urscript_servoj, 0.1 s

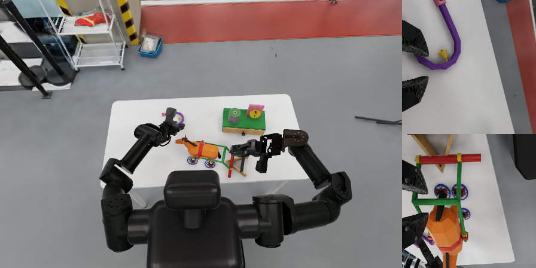R joints -27 -67 35 -95 35 -57 29, 393 -195 155, 16 69 -71, 17 69 71, 30. L joints -46 23 -49 -73 54 43 14, 644 93 43, 65 -28 -71, -38 -93 2, 32. Camera -96 -15 1280, 47 -2 -88, -3 -100 0
servoj([-0.4726, -1.1735, 0.6063, -1.6615, 0.6144, -0.9979, 0.5122]) # right
rq_move(174) # right
servoj([-0.7981, 0.4072, -0.8613, -1.2754, 0.9467, 0.7534, 0.2519]) # left
rq_move(169) # left

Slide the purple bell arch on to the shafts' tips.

rq_move(173) # right
servoj([-0.8217, 0.3611, -0.8802, -1.1784, 0.9104, 0.7129, 0.2107]) # left
rq_move(168) # left
